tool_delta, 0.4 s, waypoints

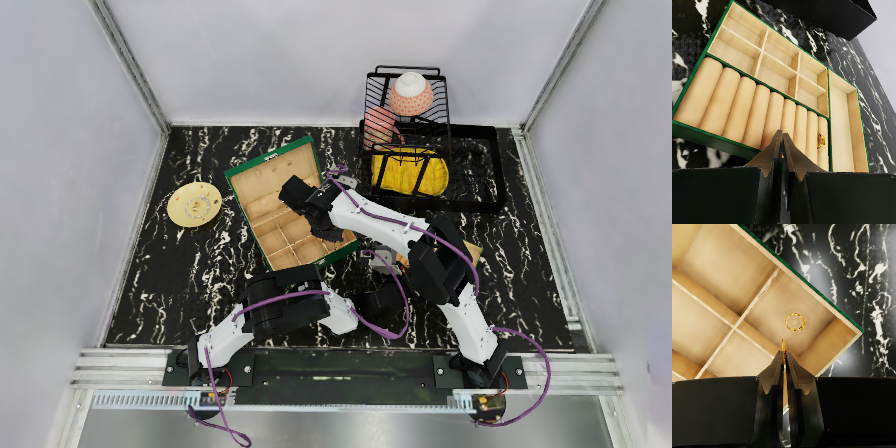R -20 871 480, 16 87 47, 94 2 -35, 3. L 183 912 405, 46 15 87, 76 -57 -31, 0. Camera 951, -1 86 50, 100 1 0

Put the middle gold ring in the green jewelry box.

R495498532497504498497 L497496500501499502500
